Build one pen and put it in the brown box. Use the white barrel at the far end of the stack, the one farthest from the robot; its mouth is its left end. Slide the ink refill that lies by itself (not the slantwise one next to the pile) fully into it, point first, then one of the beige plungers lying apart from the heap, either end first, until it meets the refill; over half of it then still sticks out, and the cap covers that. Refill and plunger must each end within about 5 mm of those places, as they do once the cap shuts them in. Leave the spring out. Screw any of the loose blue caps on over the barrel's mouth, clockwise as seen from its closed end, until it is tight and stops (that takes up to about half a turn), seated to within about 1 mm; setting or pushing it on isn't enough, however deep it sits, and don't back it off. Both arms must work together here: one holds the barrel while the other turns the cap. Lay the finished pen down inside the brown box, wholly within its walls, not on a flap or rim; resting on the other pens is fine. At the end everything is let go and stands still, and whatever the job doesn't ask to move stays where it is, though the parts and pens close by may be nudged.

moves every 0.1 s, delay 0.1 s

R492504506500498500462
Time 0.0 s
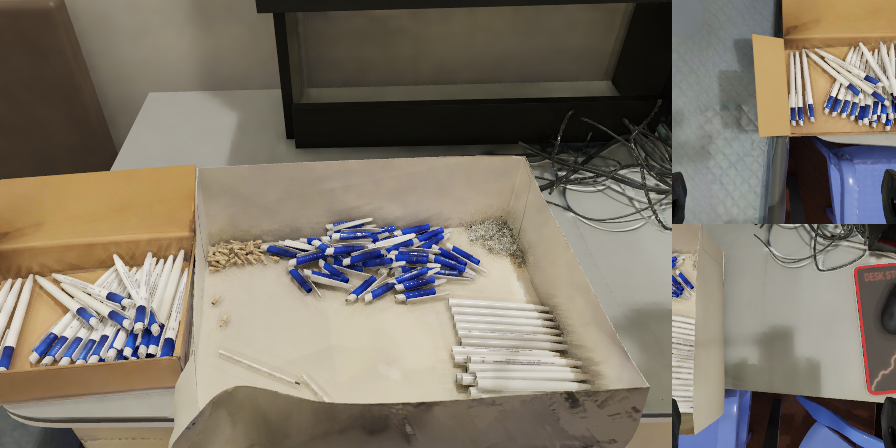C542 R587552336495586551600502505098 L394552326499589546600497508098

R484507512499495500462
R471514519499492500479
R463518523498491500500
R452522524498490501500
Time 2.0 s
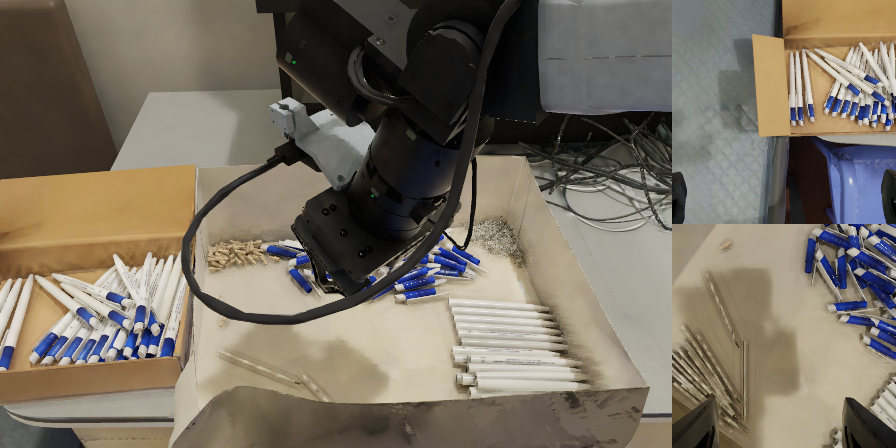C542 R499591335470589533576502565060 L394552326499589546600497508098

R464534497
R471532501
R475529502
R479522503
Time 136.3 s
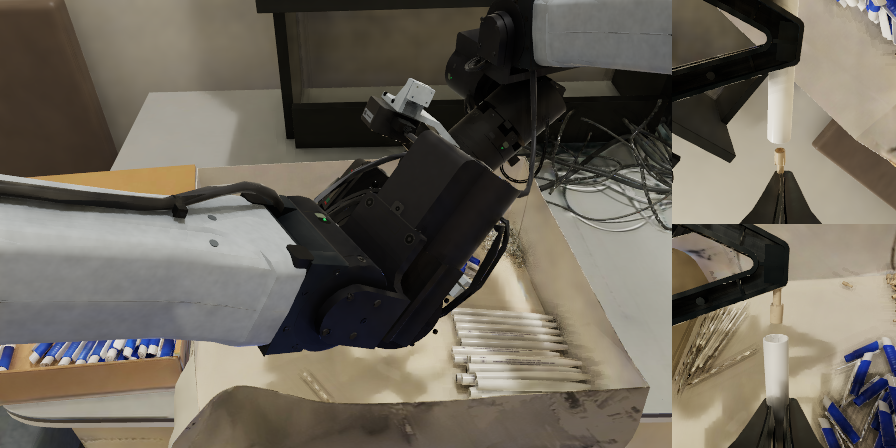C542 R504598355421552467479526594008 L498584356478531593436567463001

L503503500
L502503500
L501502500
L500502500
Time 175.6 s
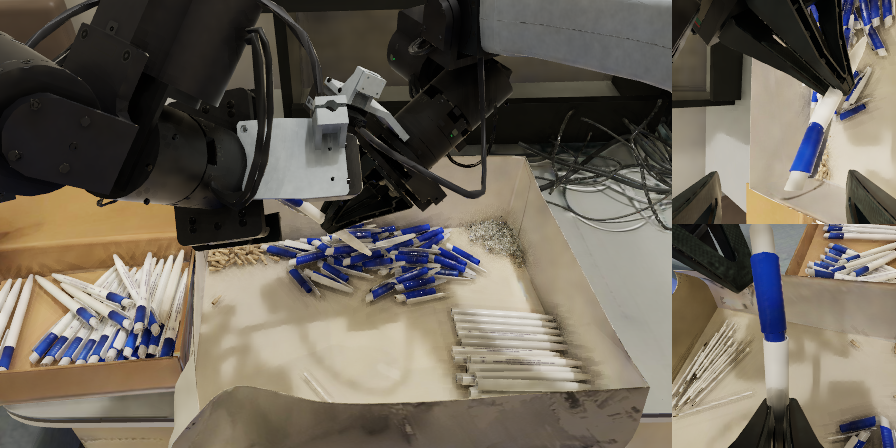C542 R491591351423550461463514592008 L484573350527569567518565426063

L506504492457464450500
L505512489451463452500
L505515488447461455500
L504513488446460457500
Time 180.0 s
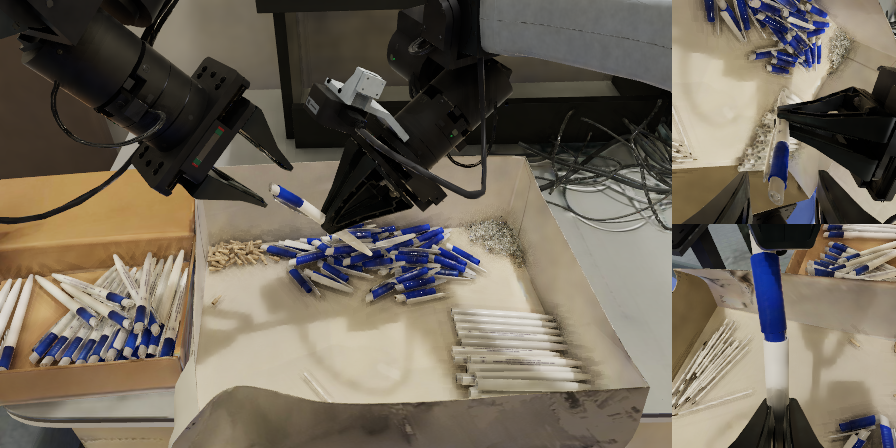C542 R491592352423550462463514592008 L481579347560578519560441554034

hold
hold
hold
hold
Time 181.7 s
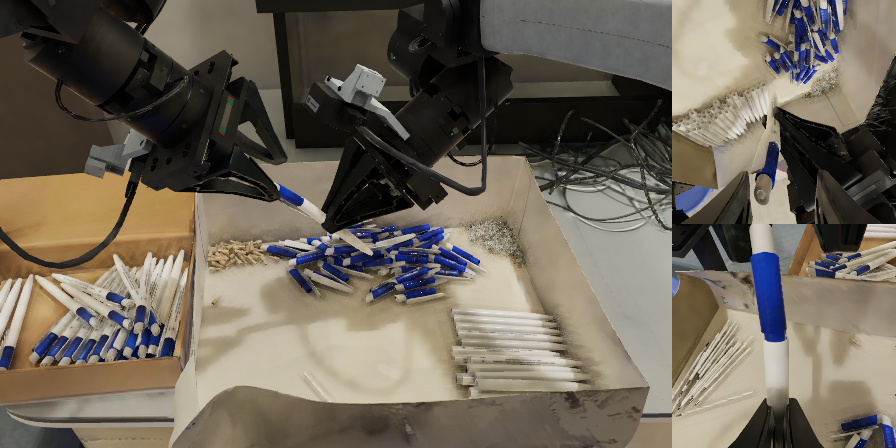C542 R491591351423550461464515592008 L482578346560577521512465593034

L499502497497498500500
L498502497497498500500
L498502497497498500500
L499502497497498500500
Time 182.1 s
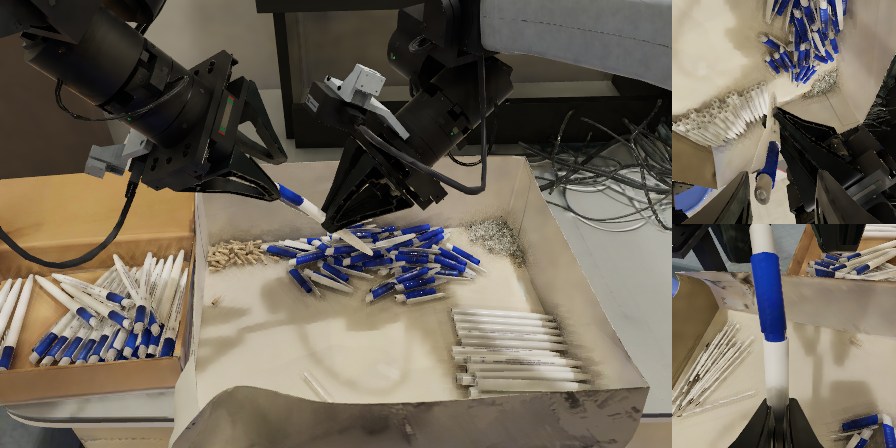C542 R491591351423550461464515592008 L482578346560577521512465593034

L499502496497498500500
L499502497497498500500
L498502497497498500500
L498502497497498500500
L499502497497498500500
L499502497497498500500
L499502497497498500500
L499502497497498500500
L499502497497498500500
L498502497497498500500
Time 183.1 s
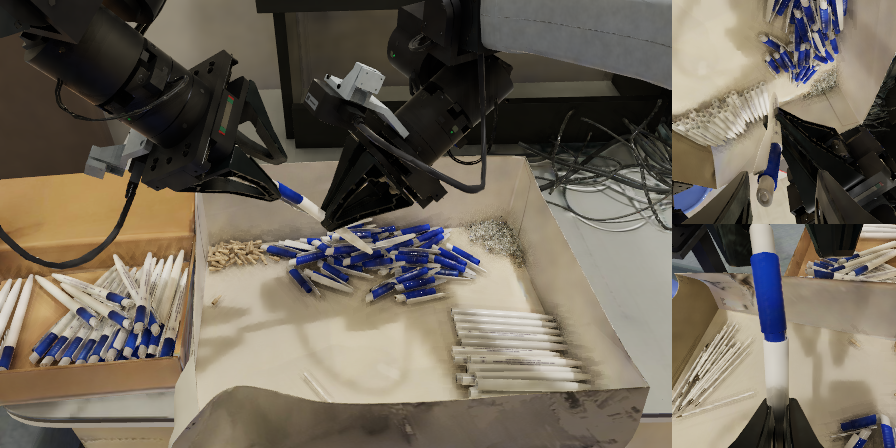C542 R491591351423550462464515592008 L482578346560577521511466593034

L498502497
L499502497
L499502497
L499502497
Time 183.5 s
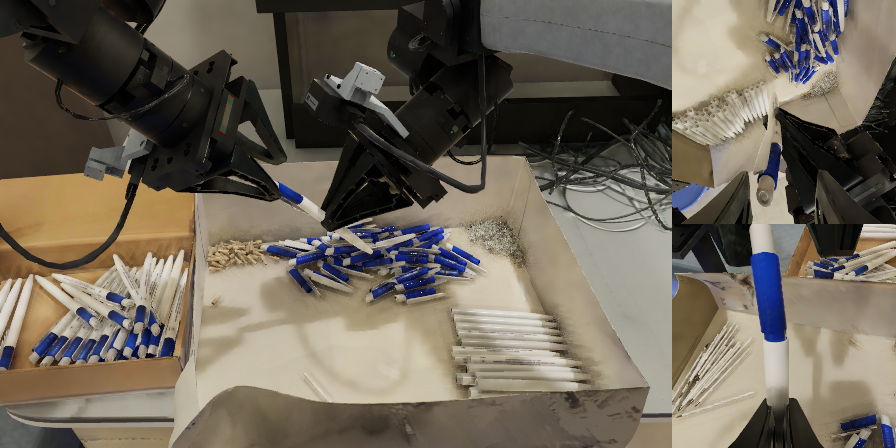C542 R491591351423550462464515592008 L482578345560577521510467594034

L498502497
L499502497
L499502497
L499502497
L498502497
L498502497
L499502497
L499502497
L499502497
L499502497
L498503495
L497504493497500501500
L497504494497500501500
L498504494497500501500
L498503495
L499502497
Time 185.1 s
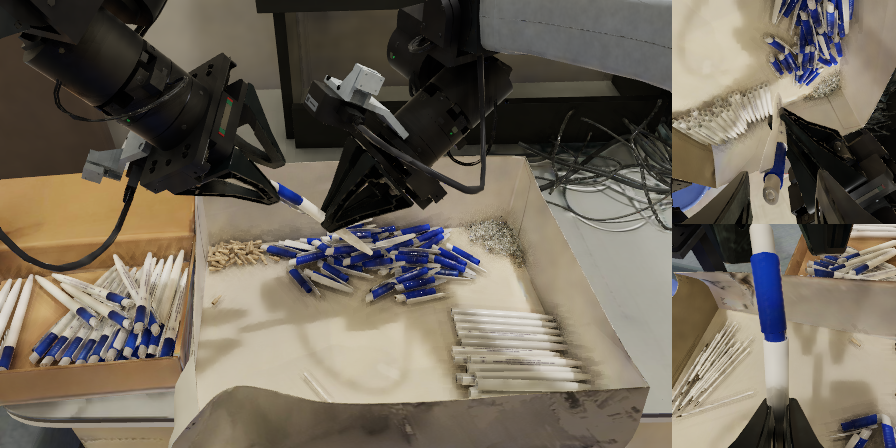C542 R491591352423550461464515592008 L482579345560578520510468594034

L499502497
L499502497
L499501498
L499501498
L500501498
L500501498
L500501498
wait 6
L500501499500501500486
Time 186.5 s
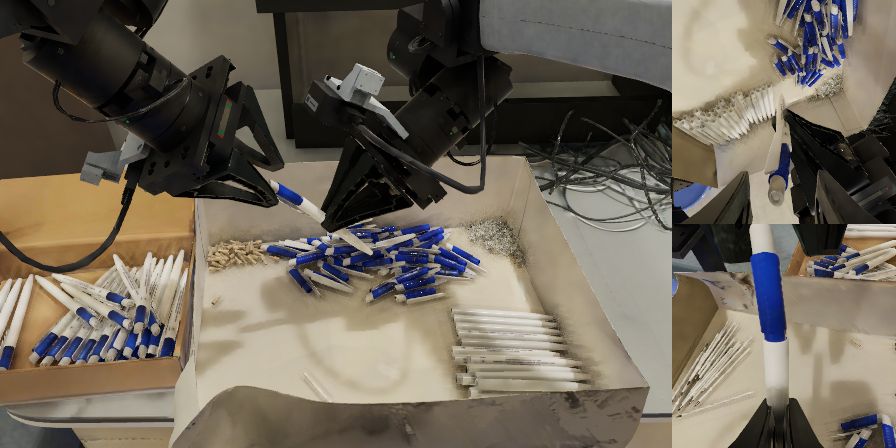C542 R491591352423550461464515592008 L482579344559578519510469595034

R500501501502499500493 L500501499500501500486
L500500499501501500483
L500500499500500500491
L500501499500500500483
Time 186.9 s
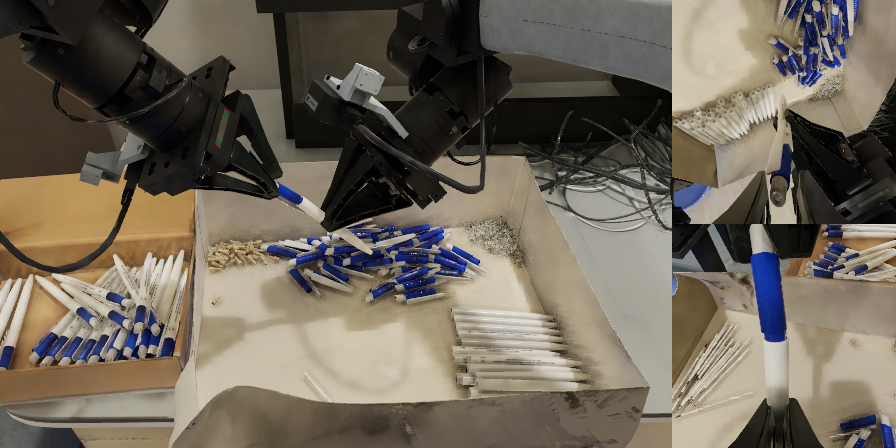C542 R491591352423550462464515592008 L482579344559578519510469595015

L500501500500500500487
L500500500500500500493
L500500500500500500493
L500501500501501500493
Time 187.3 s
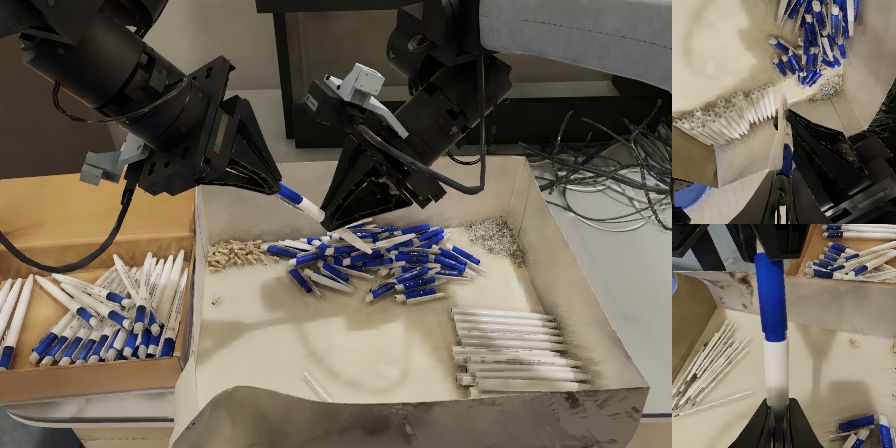C542 R491591352423551462464514592008 L482579344559578519510469595007

L500501500
L500500500
L500500500
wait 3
R500500499 L501502500
R500499499500500501493 L503504501
R499498499 L504505501
R499498499 L504506502
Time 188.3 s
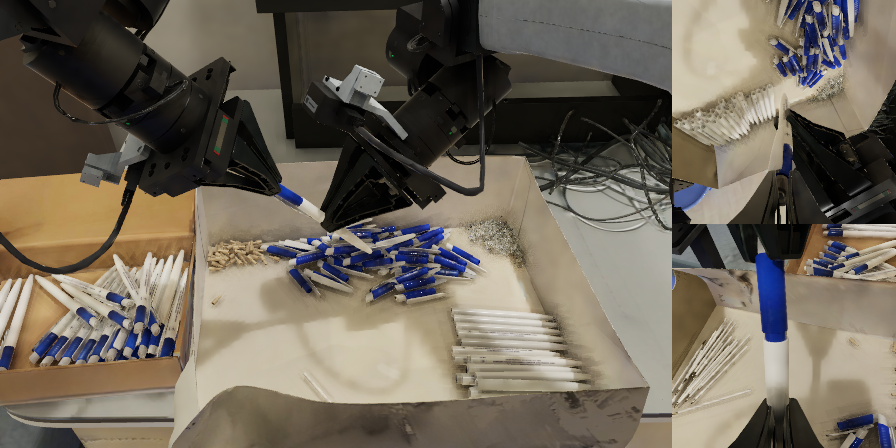C542 R491591352423551462463513592008 L482579344559578519510469595007

R499497499 L502505502514518505493
R499497498 L502504502527536510493
R499496498 L502504502538551514493
R499496498 L502504501544558516493
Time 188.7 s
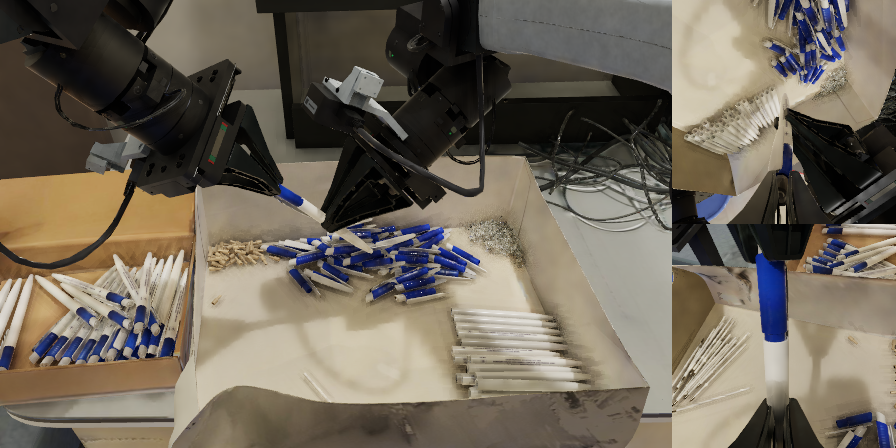C542 R491592352423552462463513592008 L481580345560578519527458587007

R499497498 L502504501547563517493
R499497498 L502504501548565518493
R499496498499500503493 L502504500549566518493
R499496498499500503493 L502504500549566519493
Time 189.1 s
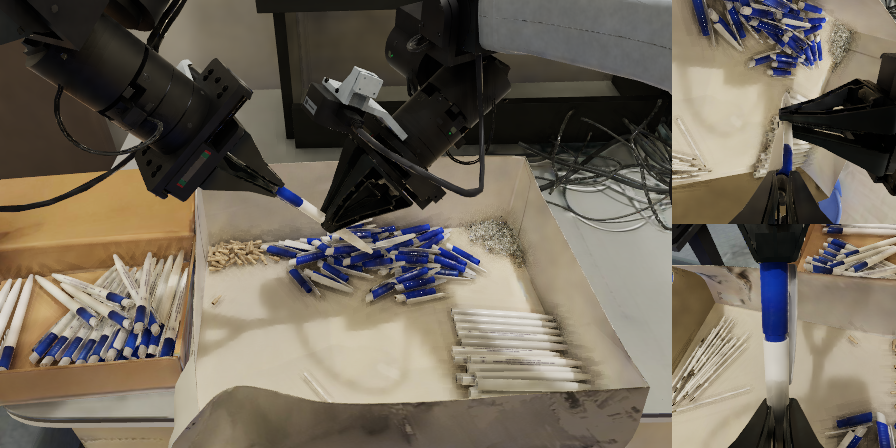C542 R491592352424552462463513592008 L481579348560578519571438533007

R499496498499500503492 L502504499549567519493
R499496498498500503493 L502504499549567519493
R500496498498500503492 L502505499549567519493
R500496498498500502493 L502505499549567519493
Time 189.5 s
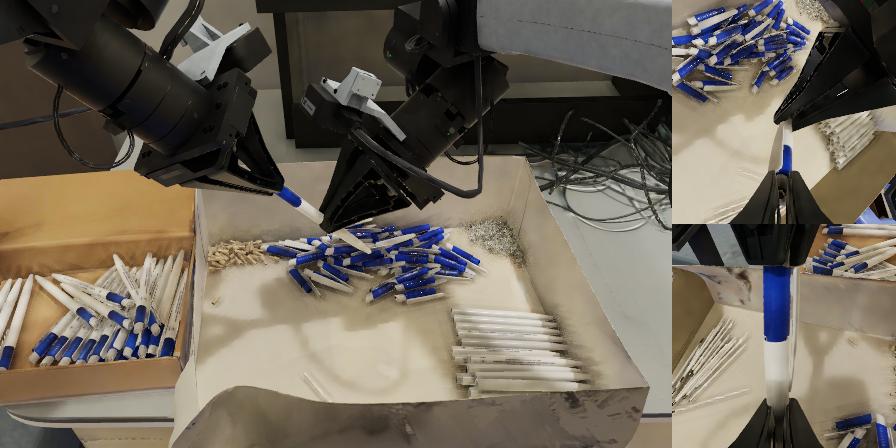C542 R490592352424552462463513592008 L483578350560578518576452457007

R500496498498500502493 L501505499549567519493
R501496497497500502492 L500505499551569520493
R501496497496501501493 L500505499552569521493
R501495496495501501493 L500505500552570521494
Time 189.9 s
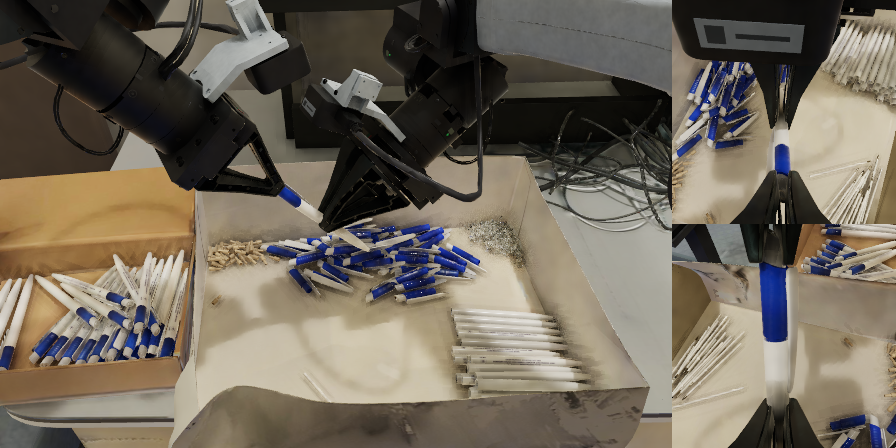C542 R490592353423552463462510592008 L485576350559579517538492408006

R501495496495501501493 L500505500553570521494
R502495496495501501493 L500505500553571521494
R502495496495501501493 L500505500553571521494
R502495495495501501493 L500505500554571521494
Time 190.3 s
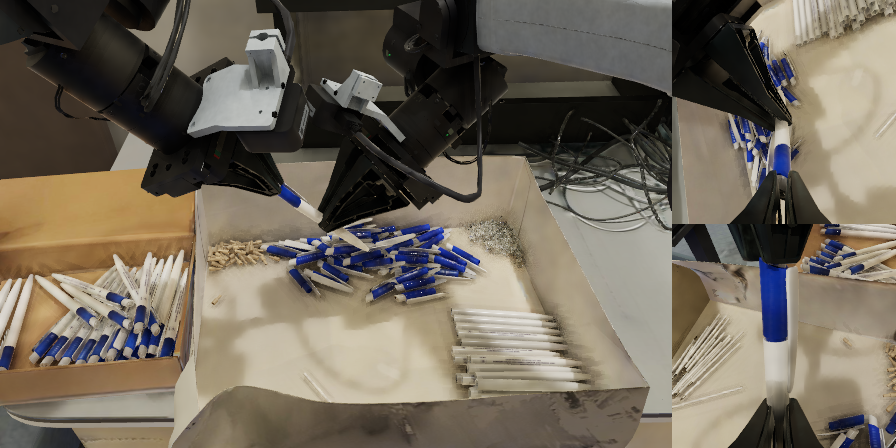C542 R490592353423552463462509592008 L487575348558579518477537410006

R502495496495501501493 L499503500540554516494
R502496496495501500493 L498501500527536511494
R502496496496501500493 L498501500516521507494
R503497496496501500493 L498500500509512504494
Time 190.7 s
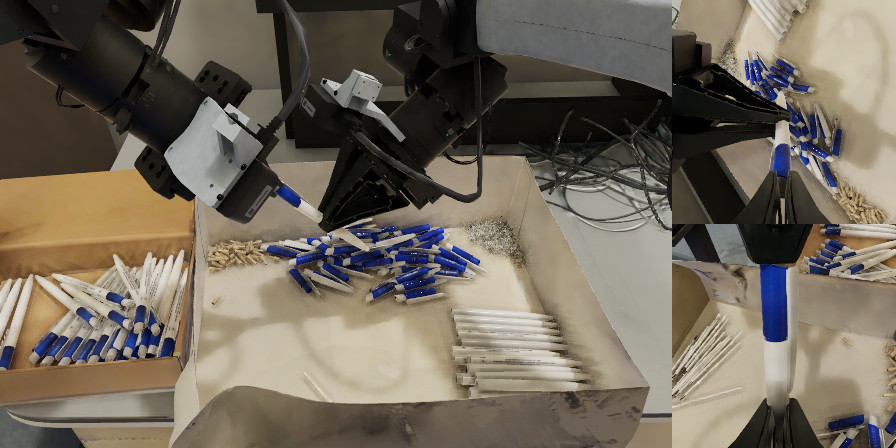C542 R490592353423552463462509592008 L487576346558579519438558447006

R503496496496501500493 L498500499506508503494
R503497496496501500492 L498500499504506502494
R502497496496501500492 L499500499503505502494
R503496496496501500493 L499500499503504502494
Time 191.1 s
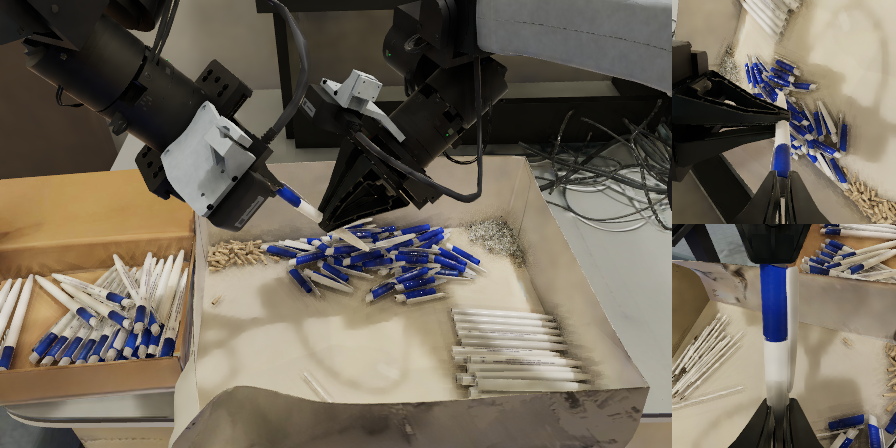C542 R490592353423552463462509592008 L487576346558579519434559454006

R503496496496501500493 L499500499502503502494
R503497496496501500492 L499500499502503502494
R503497496496501500493 L498500499502503502494
R503496496496501500493 L498500499502503502494
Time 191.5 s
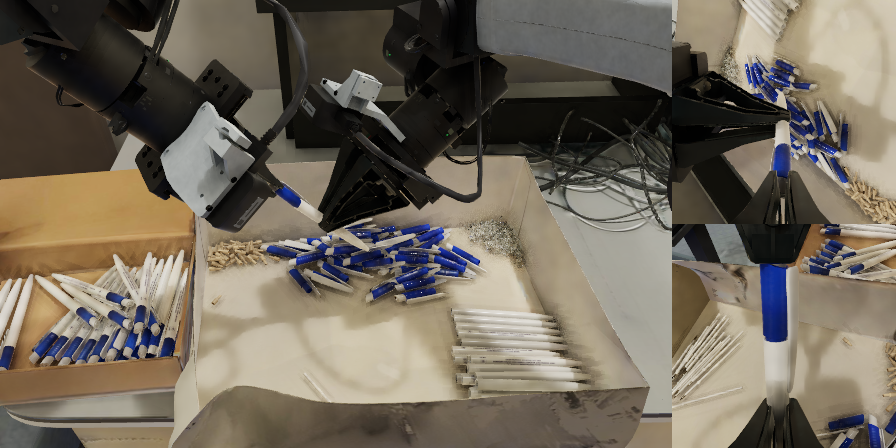C542 R490592353423552463462509592008 L487576346558579519433559454006

R502496496496501500492 L498500499502503502494
R502496496496501500492 L499500499502503502494
R502496496496501500492 L499500499502502501494
R502496496496501500492 L498500499502502501494
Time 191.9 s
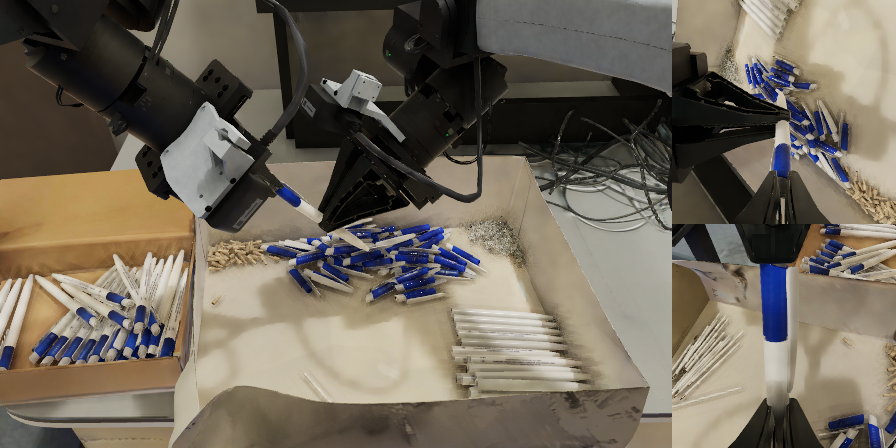C542 R490592353423552463462509592008 L487576346558579519433559455006

R503496496496501500493 L498500500
R503496496496501500493 L498500499501502501528
R502496496496501500492 L499500499501502501528
R502497496496501500492 L499500499501502501521
R501497498
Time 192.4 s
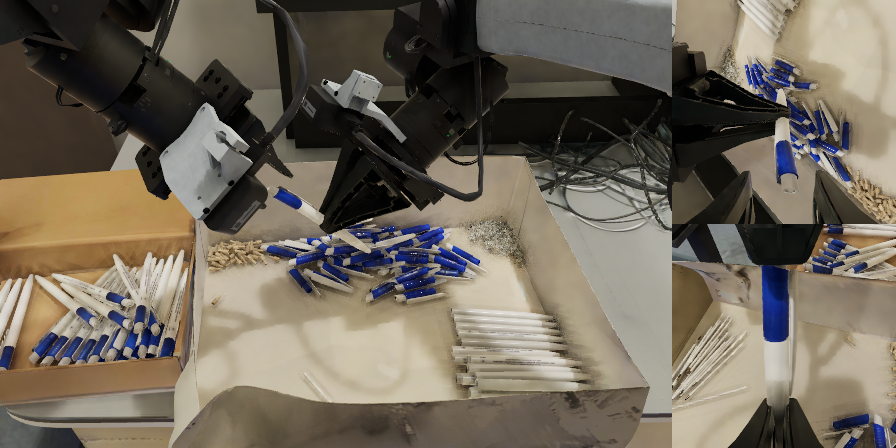C542 R490592352424552462462511592008 L487576346558579519432559457032

R501497499
R501497499
R501497499
R501497500
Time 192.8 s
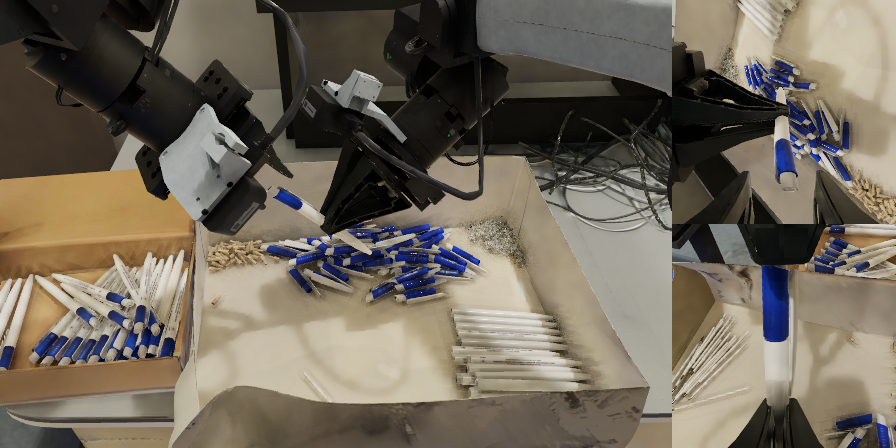C542 R490592352424552462462512592008 L487576345558580518432559458032

R500497500
R500497500
R500497500
R500497500
R500497500
R500497500
R500497500
R501497500
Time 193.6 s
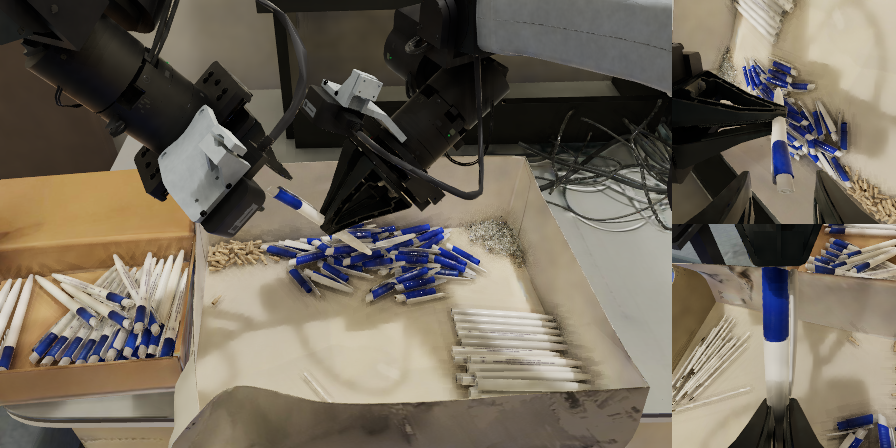C542 R490592352424552461462513592008 L487576345557580518431559457032

R501498500
R500498500
hold
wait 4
R501499500 L499497500497495499513
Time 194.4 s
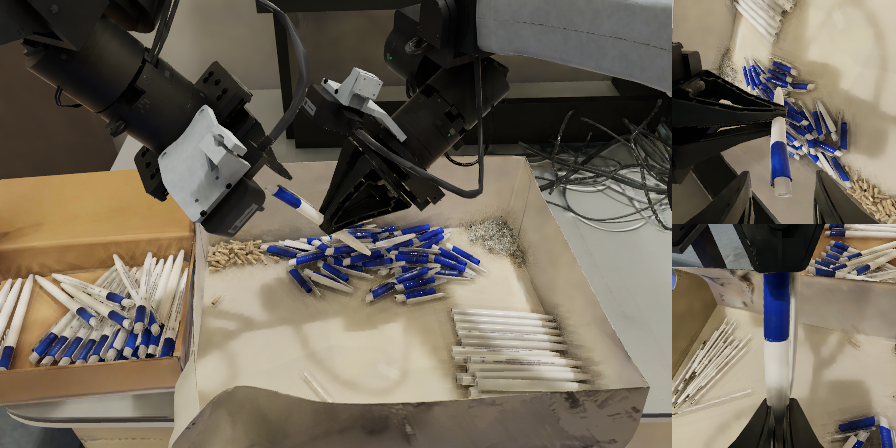C542 R490592351423551461462513592008 L487576345557580518431559457032

R500499500499501500492 L498496499494491498513
L498496499481474493507
L499497499469458489500
L499498499460446485500
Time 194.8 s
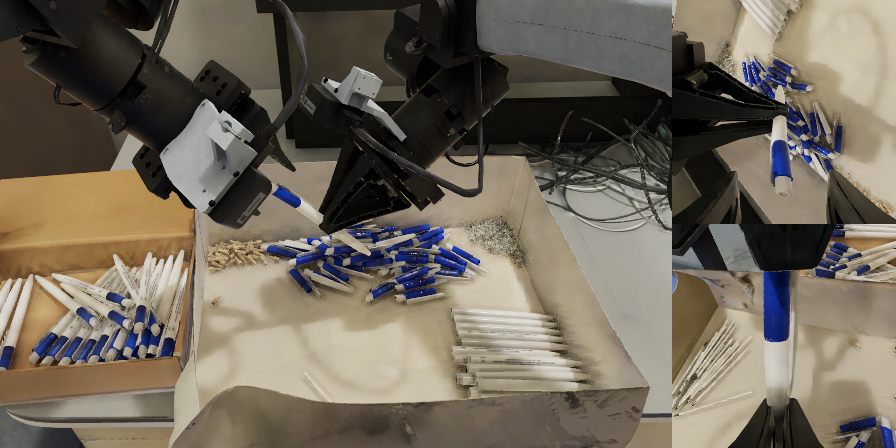C542 R490592351423551461463514592008 L487576346557580518439556445045

L499497499455440483500
L499498499453437482500
L500498499452435482500
L500498499452435482500
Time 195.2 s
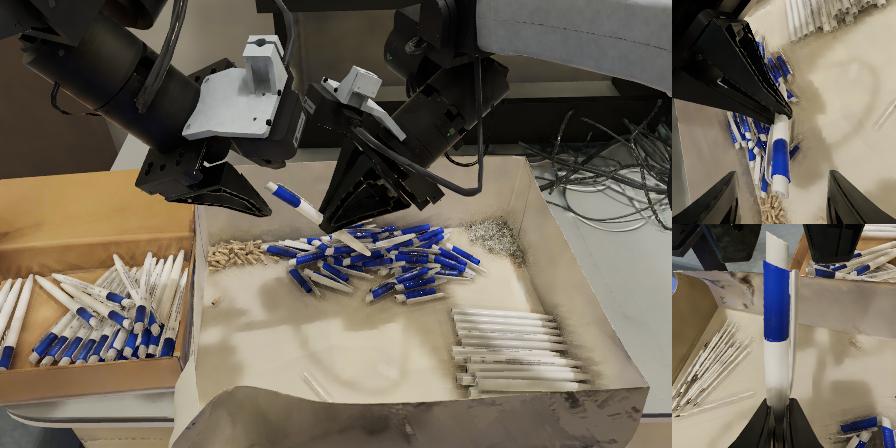C542 R490591351423551461463515592008 L486575348557580517487529405045

L500498499451434482500
L500498500452434482500
L500498500452434482500
L500497501452434481500
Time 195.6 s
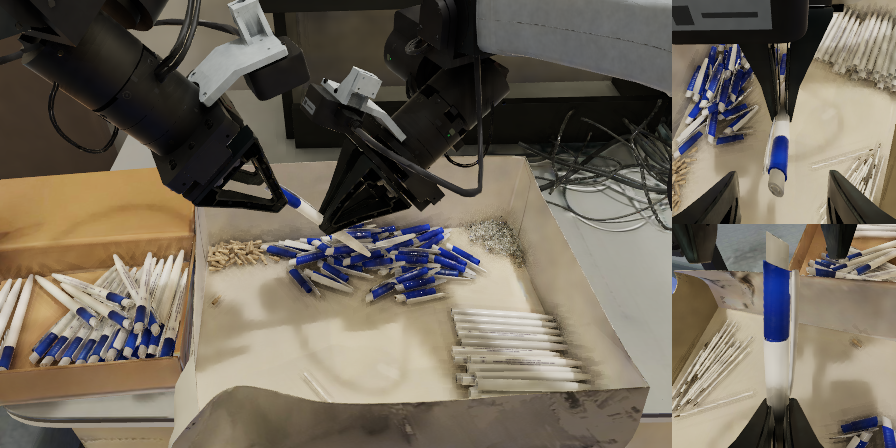C542 R490592351423551461463515592008 L484577349558580516548483414045

L500497501452434481500
L500497501452434481500
L500497501452434482500
L501498501466452486489
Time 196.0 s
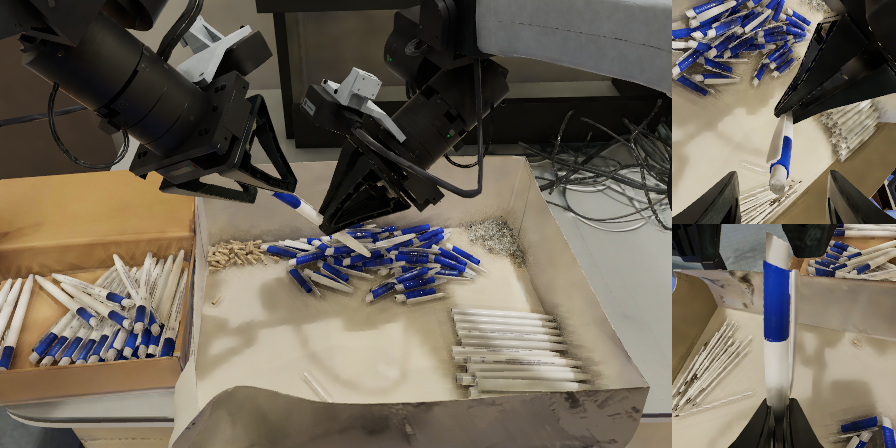C542 R490592351423551461463515592008 L482578348559579516580446474045

L501498501479470491489
L501498501490484495493
L501498501495492497500
L501498501498496498500
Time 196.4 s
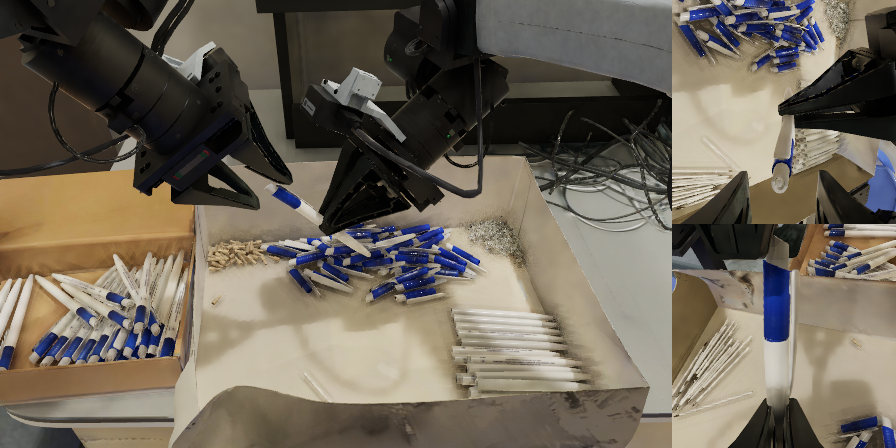C542 R490592351423551461463515592008 L481579347559579517578439513034

L501498502
L501498501
L501498501
L501498501
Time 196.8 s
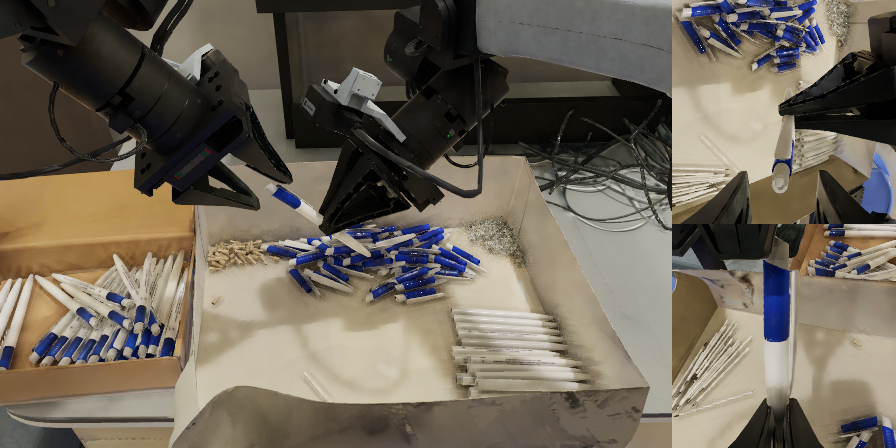C542 R490592351423551461463515592008 L481579347559579517578439515034

L501498501
L501498501
L501498501
L501498501
L501498501
L501498501
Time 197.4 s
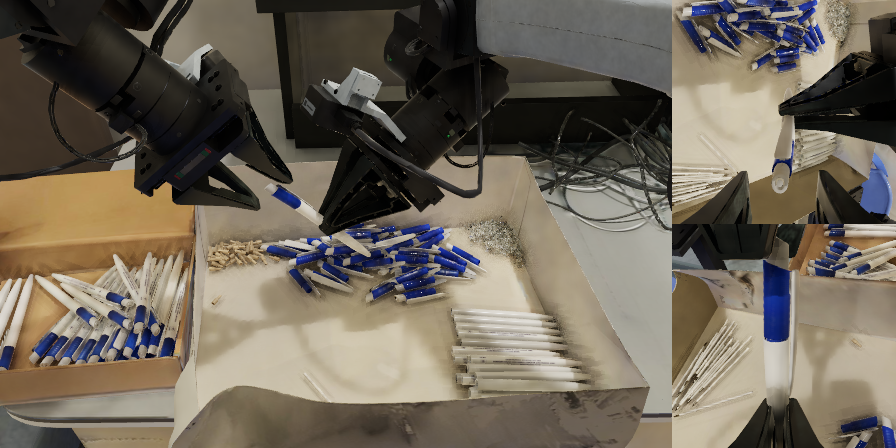C542 R490592351423551461463515592008 L481579347559579517577439516034

L501498502501500499491
L501498502501500499491
L501498501501500499487
L501499500501500499491
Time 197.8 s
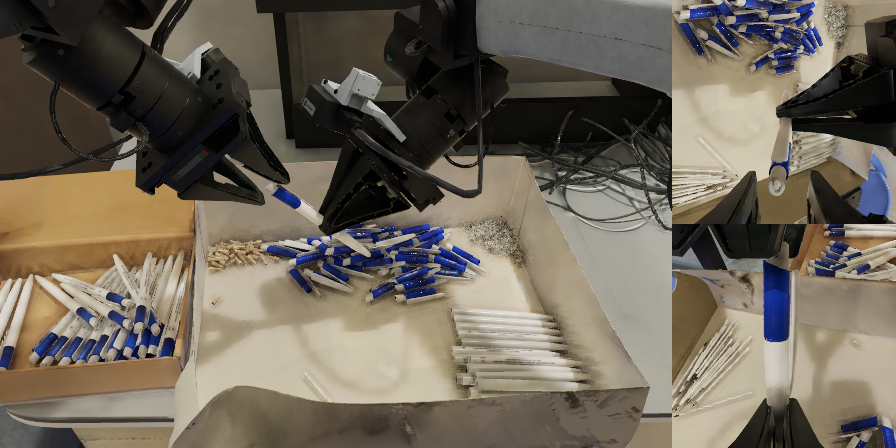C542 R490592351423551461463515592008 L481579348559578517577438516025

L500500499500500500488
L499500498499500500492
L499501497499500500484
L499501497499500500488
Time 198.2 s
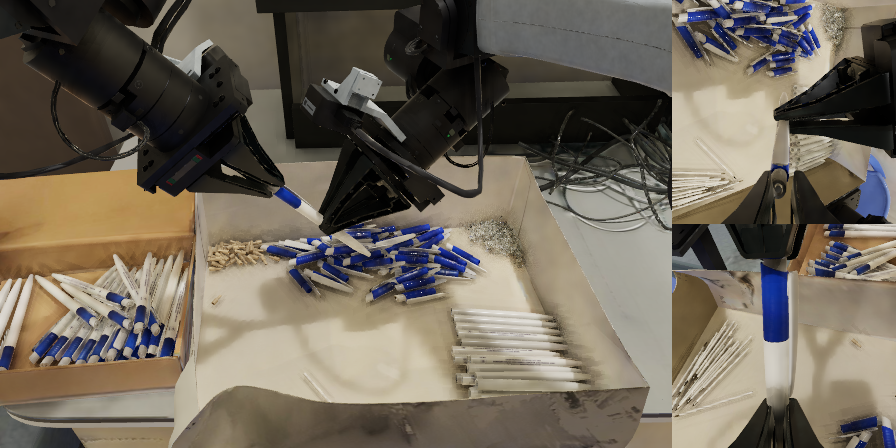C542 R490592351423551461463515592008 L481578348560578518577438515009

L499501497499500500494
L499501497499500500494
L499501497499500500494
L499501497
L499501497
L499501497
L499501498
L499501498
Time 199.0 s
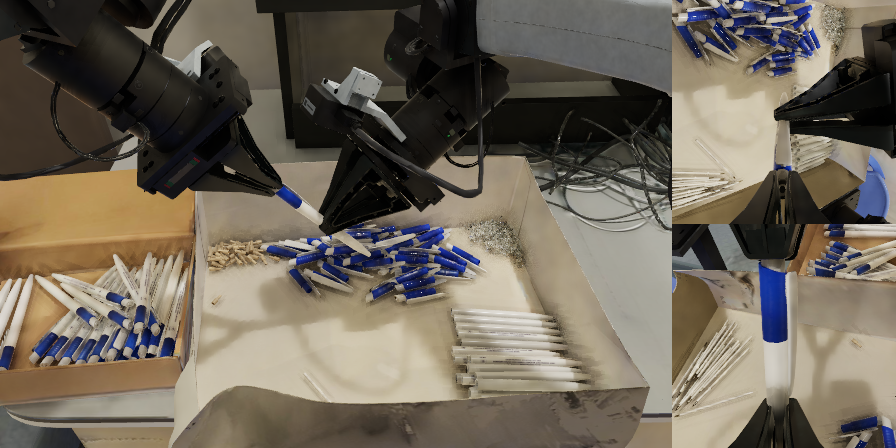C542 R490592351423551461463515592008 L481579348560578518576438516006

L499501498
L499501498
L499501498
L499501498
L499500498
L499500498
L499501498
L499501498
L499501498
L499501498
L500502498508512504494
R500499500 L501503499516523507494
L501503499525535510494
L501503499530542512494
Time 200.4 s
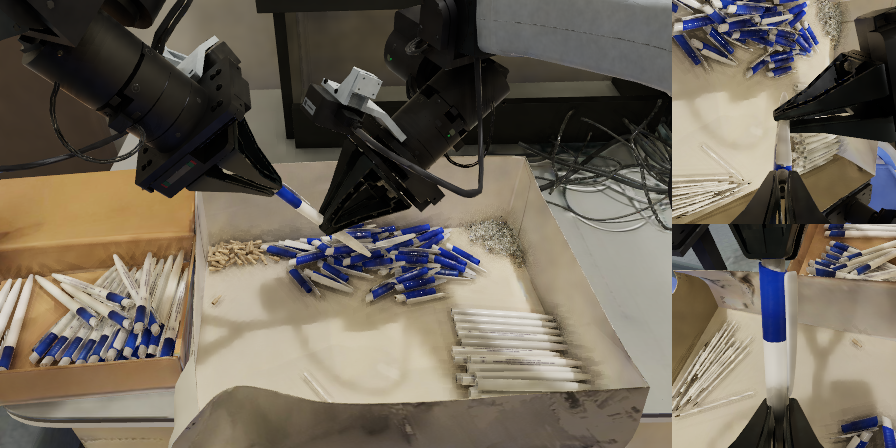C542 R490592351423551461463515592008 L482578348560578518579439502006

L501503499534546514494
L501503499536548514494
L500503499533545513494
L499503500530541513494
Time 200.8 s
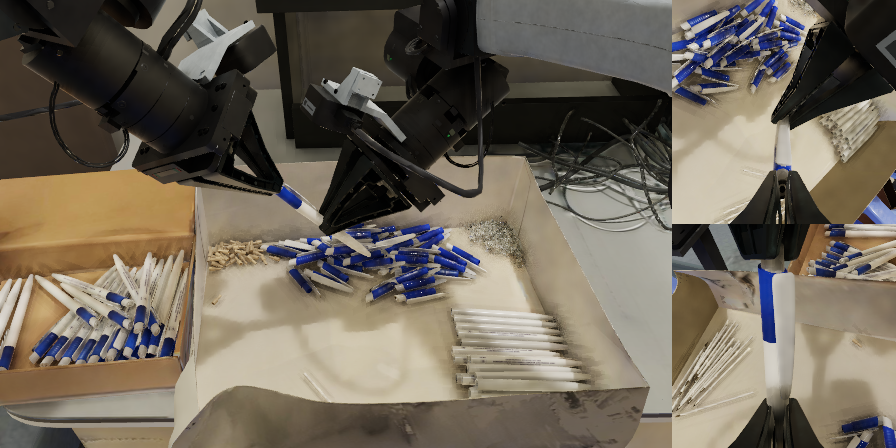C542 R490592351423551461463515592008 L483577349560578517574453453006

L499503500521529509494
L500503500514518507494
L500504500508511505494
L500504500505507504494
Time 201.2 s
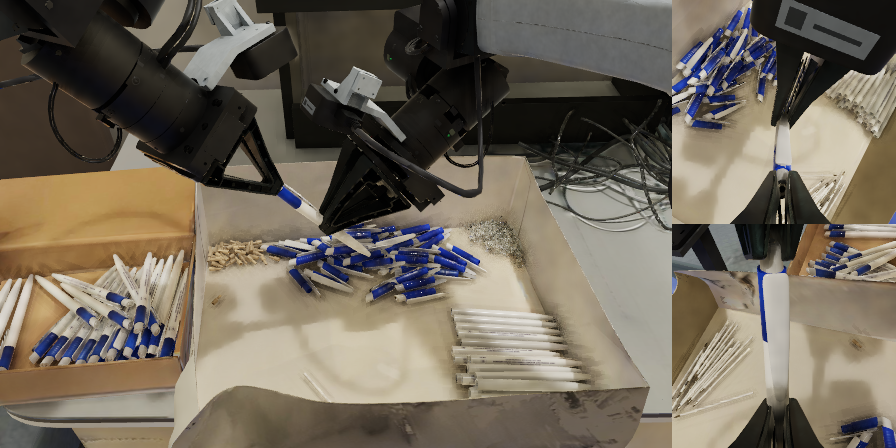C542 R490592351423551461463515592008 L484576349560578517562468428006

L499504501504505503494
L499504501503503503494
L499504501502503503494
L499504500502502503494
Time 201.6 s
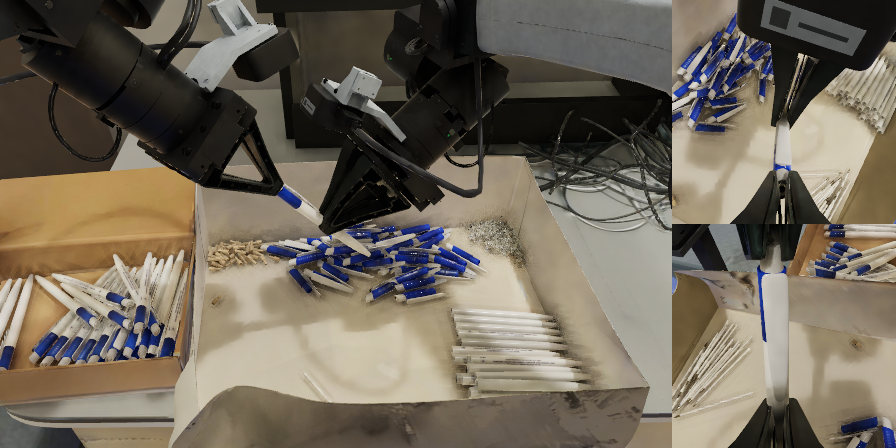C542 R490592351423551461463515592008 L484576349560578517559470425006

L499504501502502502494
L499504501501502502494
L498504501501502502494
L499504500501502502494
L500504500501502502494
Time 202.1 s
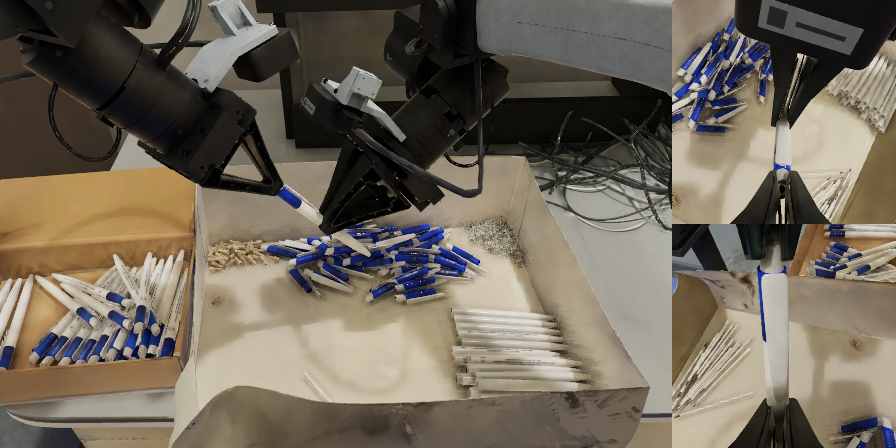C542 R490592351423551461463515592008 L484576349560578517559471425006

L501504500511515506494
R499499500 L501505500521528510494
L501505501531541513494
L499505501537548515494
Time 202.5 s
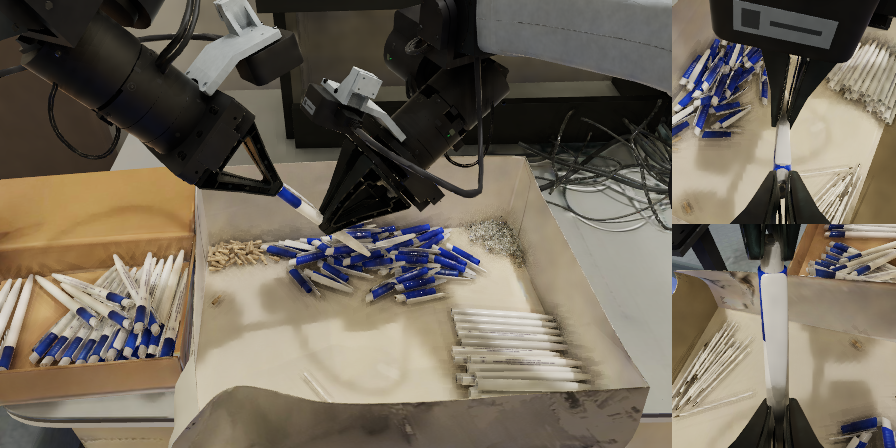C542 R490592351423551461463514592008 L484576349560578517551479416006

R501499500 L499504501539551516494
R501500500 L498504501539552516494
L499503501530539512494
L499503501520526509494
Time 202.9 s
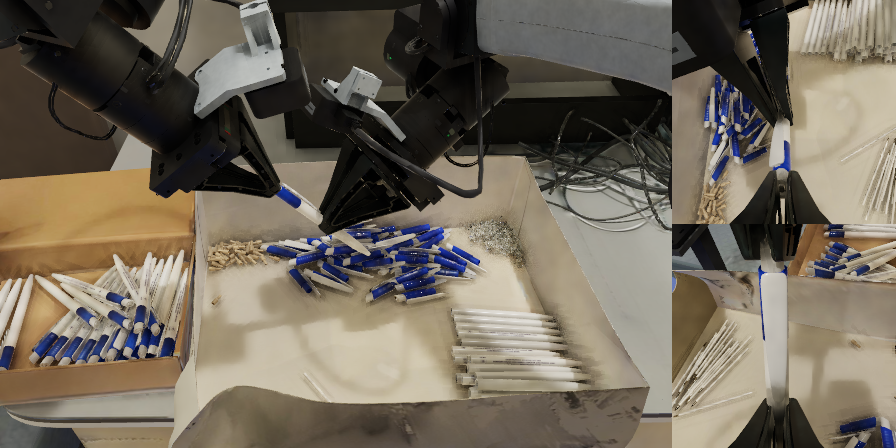C542 R490592351423551461463514592008 L485575349559579517512512401006

L500503501512515506494
L499503501508510504494
L499503501505507504494
L499503501504505503494
